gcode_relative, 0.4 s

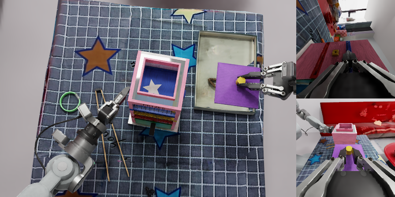R 429 -227 309, 9 91 -41, 100 -10 0, 20. L 429 76 191, 82 -58 -1, 1 -1 100, 0. Camera 137 3 1155, 27 1 -96, 4 -100 0

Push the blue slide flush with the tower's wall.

T1 G91 G1 X0.0 Y0.0 Z0.0 A0.0 B0.0 C0.0 S0.0
T2 G91 G1 X-1.5 Y-9.0 Z0.5
